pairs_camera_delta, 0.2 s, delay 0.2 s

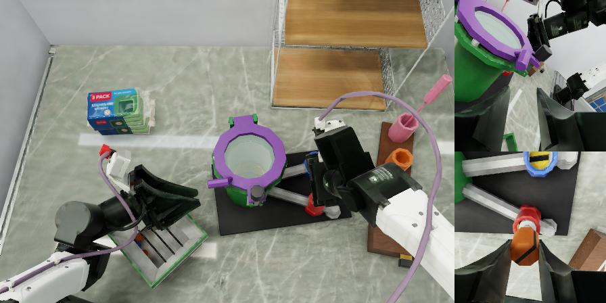R 201 81 789, -5 -5 100, 99 -16 4, 30. L -70 84 711, 90 -43 4, 22 38 -90, 31. Camera 869, -3 -43 -90

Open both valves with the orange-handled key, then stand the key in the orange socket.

R: position x=+7 y=+4 z=+3 rotation rx=-0.4 ry=+12.6 rz=+21.1 grip=-30 | L: rotation rx=-0.1 ry=+0.0 rz=+0.0 grip=+1
